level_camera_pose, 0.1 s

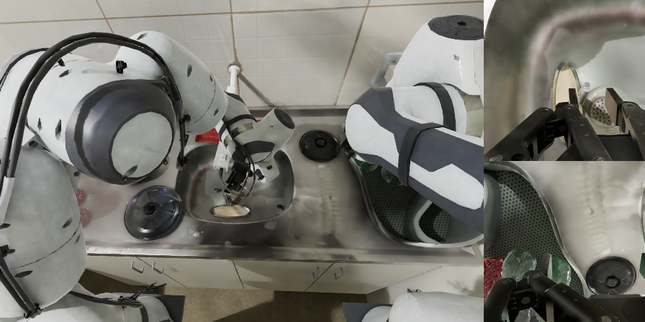R 263 533 340, 3 100 8, -96 0 29, 88. L -95 782 416, -50 87 -7, 10 13 99, 34. Camera 914, -5 83 55, 100 7 0
R566633335503600508404500529088 L476696354450587493510513599034

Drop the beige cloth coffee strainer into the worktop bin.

L478697354449586495514514598034
